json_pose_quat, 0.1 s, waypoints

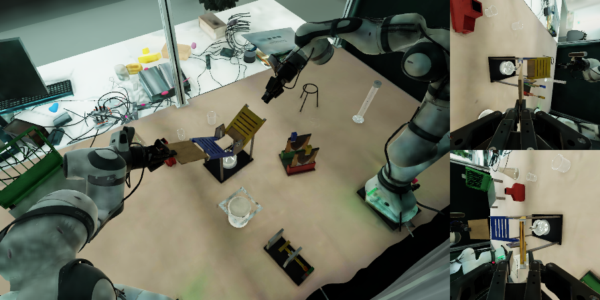R 531 -230 292, -14 81 -57, 10 -56 -82, 29. L 423 256 341, 8 -85 -53, 10 -52 85, 6. Camera -189 381 1154, 52 -29 -80, -49 -87 0
{"right": {"position": [0.531, -0.230, 0.292], "rotation": [0.460, -0.883, -0.079, 0.037], "gripper": 0.029}, "left": {"position": [0.423, 0.256, 0.341], "rotation": [0.487, 0.871, 0.065, 0.012], "gripper": 0.006}}

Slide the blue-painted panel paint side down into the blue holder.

{"right": {"rotation": [0.460, -0.883, -0.078, 0.041], "gripper": 0.030}, "left": {"position": [0.436, 0.253, 0.335], "rotation": [0.477, 0.877, 0.045, -0.019], "gripper": 0.000}}
